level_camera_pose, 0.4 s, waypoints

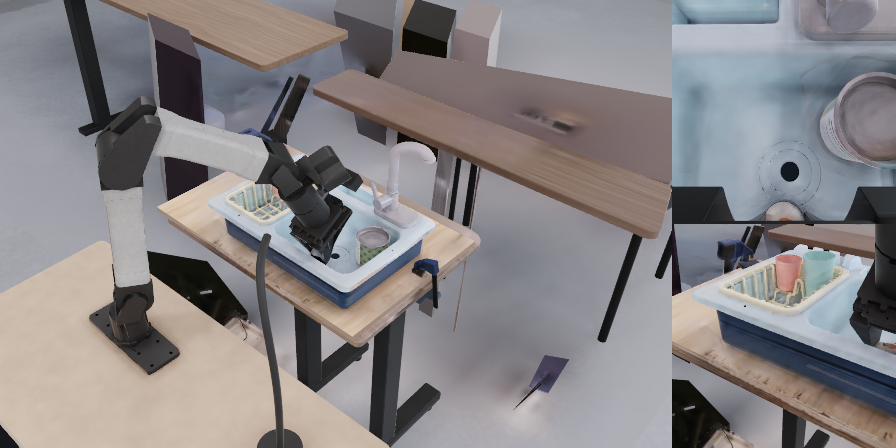R -30 830 1002, 35 86 38, 73 0 -69, 28. Camera 881, 0 60 80, 100 0 0
R493707500535586538573500431028

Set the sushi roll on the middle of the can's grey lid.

R495694501535586538573501431008
